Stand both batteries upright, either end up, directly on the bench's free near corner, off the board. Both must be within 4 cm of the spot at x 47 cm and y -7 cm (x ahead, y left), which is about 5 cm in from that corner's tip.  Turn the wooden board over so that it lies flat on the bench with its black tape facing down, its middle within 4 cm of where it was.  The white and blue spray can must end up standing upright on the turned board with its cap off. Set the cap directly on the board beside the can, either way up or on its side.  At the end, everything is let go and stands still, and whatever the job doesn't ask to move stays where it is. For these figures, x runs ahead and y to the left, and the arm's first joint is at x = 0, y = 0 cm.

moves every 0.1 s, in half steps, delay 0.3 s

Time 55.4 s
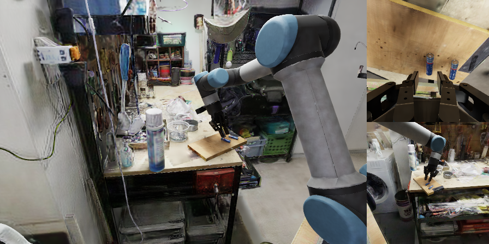C525 R548623473538586467565500576031

R496506506
R496506504
R498506502
R498508500
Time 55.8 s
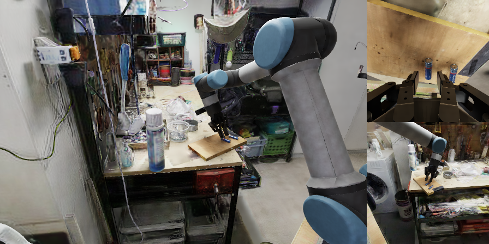C525 R548625474538586467566500575031

R498508498
R498508498
R498508498
R498508498
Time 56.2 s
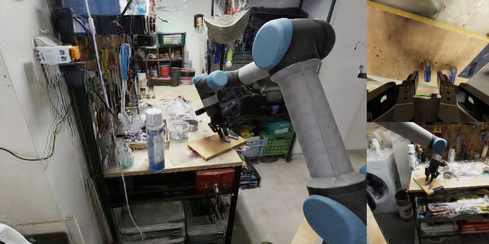C525 R548625474538586467566500575031

R498508498
R498508498
R498508498
R498508498
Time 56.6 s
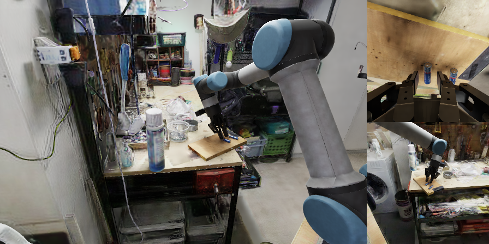C525 R548626474538586467566500575031

R498508498
R498508498
R498508498
R498506498
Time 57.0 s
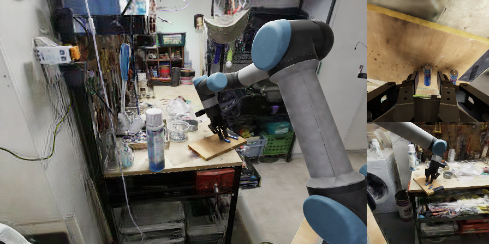C525 R548628474538586467566500575031

R498504496
R498504496
R498502496
R498500500
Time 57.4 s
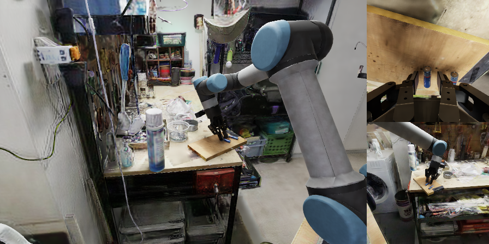C525 R548628474538586467566500575031

hold
hold
R500500500500502500469
R500500500500502500469
R500500500500502500471
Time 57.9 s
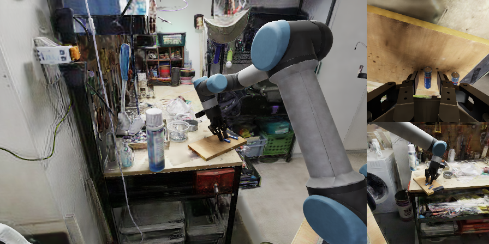C525 R548629474538586467566500575031

R500500500500500500487
R500500500500500500487
R500500500500500500487
hold
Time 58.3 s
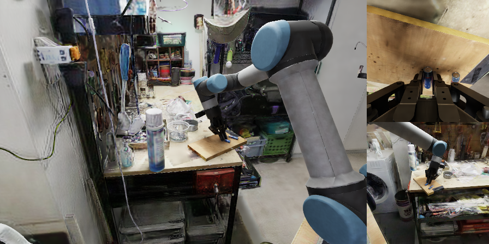C525 R547629474537586466567500575013

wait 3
R500488500
R500476500
R500454500
R500440502
R500454502
R500478502
R500494502
R500494502
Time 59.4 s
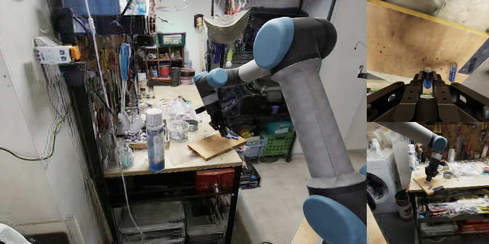C525 R548621474538586466567500575013

R500494502
hold
hold
hold
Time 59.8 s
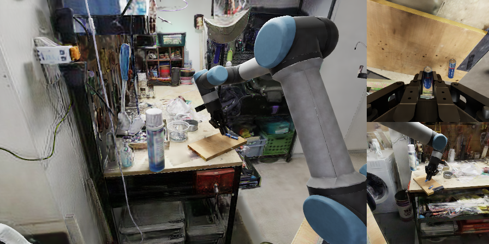C525 R547620474538586466567500575013

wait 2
R500500488508496514490
R501500478515494527490
R501500478513494524490
R499498480513496522490
R499500476515494527490
R501500478513494522490
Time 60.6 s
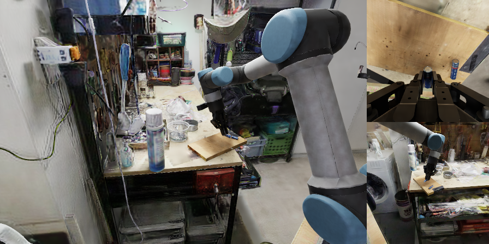C525 R548620471528592473564503576013

R501502480513494524490
R499502478515494527490
R501502478513494524490
R499500478513494522490
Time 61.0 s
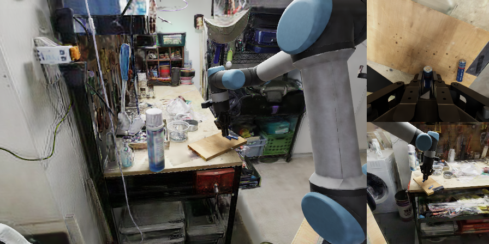C525 R547620468516597481561505579013

R499500476515494527490
R499502478513496524490
R501500478513494524490
R501502476515494527490
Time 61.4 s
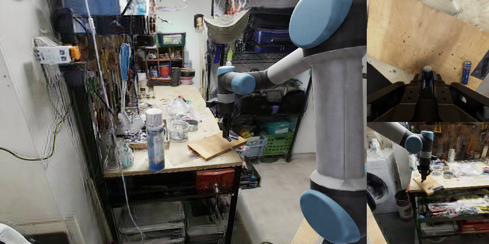C525 R547620464500600492557507582013

R501502476513494522490
R499500478513494524490
R499500476515492527490
R501500478513494524490
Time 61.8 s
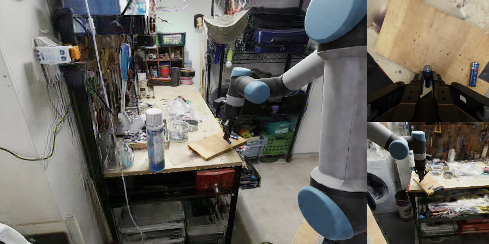C525 R547619460483599501553508584013

R499500478513494522490
R499500476515494527490
R501502476513494522490
R501500478513496524490
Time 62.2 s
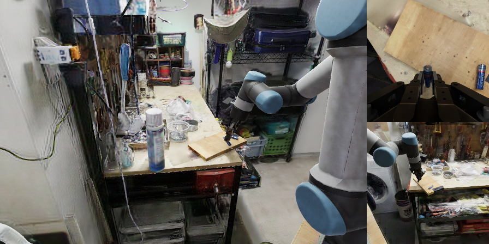C525 R547619456470595508549508587013

R499500474515494527490
R499500478513494524490
R499500478513494524490
R501500476513494526490
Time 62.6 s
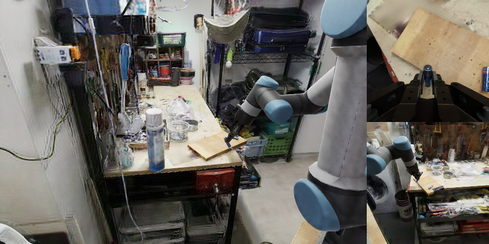C525 R547619452454587515544507589013

R501502476511494522490
R499500478513494522490
R499500476515494525490
R501502476513496524490
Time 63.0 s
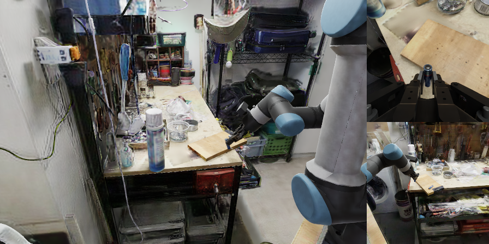C525 R547618448440577521539506592013

R501506480511494522490
R501510480509494522490
R501512478511494524490
R499514484509496520490
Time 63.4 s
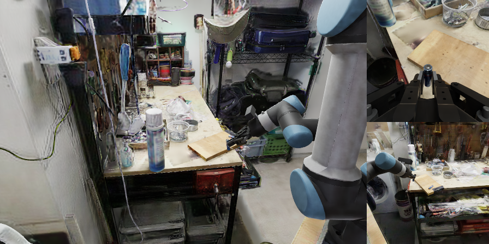C525 R547618445430567525536503593013

R498518490507496516490
R498520494508496512490
R500518494506498512490
R500512494504498508490
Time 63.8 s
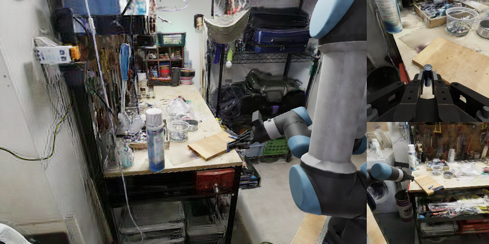C525 R547620442421555527532501595013

R500512496
R498512498
R498514498
R498512498
